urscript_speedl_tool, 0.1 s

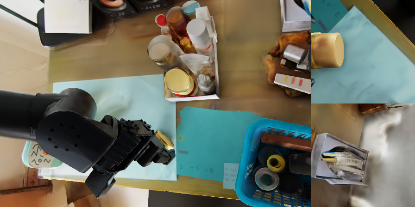R 153 528 172, -19 56 81, 97 0 23, 107. L -223 625 -18, 3 100 3, -72 0 69, 78. Camera 691, -34 93 11, 94 35 0

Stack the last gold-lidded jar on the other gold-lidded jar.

speedl(in_tool([0.000, 0.000, 0.000, 0.00, 0.00, 0.00]), a=5) # right
rq_move(0) # right
speedl(in_tool([-0.002, -0.004, 0.051, 0.00, 0.00, 0.00]), a=5) # left
rq_move(65) # left
